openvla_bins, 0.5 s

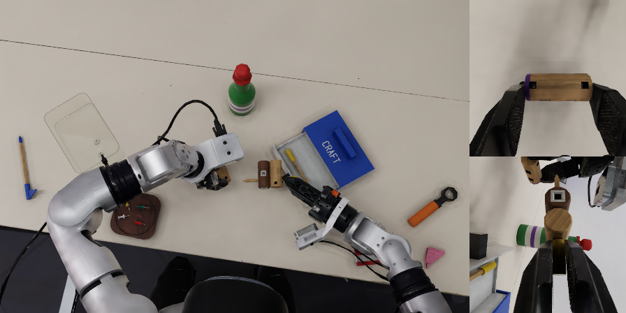R 99 46 885, -80 -53 29, -17 -26 -95, 10. L -30 28 941, 43 13 89, 35 89 -30, 50. Camera 970, 0 -25 -97

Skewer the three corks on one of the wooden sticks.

128 128 128 128 128 128 0 131 130 114 140 176 147 27
